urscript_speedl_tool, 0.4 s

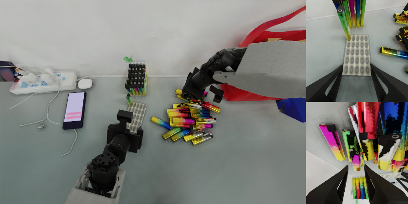R 128 497 283, -29 94 14, -44 0 -90, 42. L -88 519 142, 14 70 70, 98 2 -21, 69. Camera 532, -1 90 43, 100 1 0

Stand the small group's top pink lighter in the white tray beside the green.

speedl(in_tool([0.007, 0.002, 0.018, 0.00, 0.00, 0.00]), a=5) # right
rq_move(137) # right
speedl(in_tool([-0.001, 0.000, 0.001, 0.00, 0.00, 0.00]), a=5) # left
rq_move(70) # left
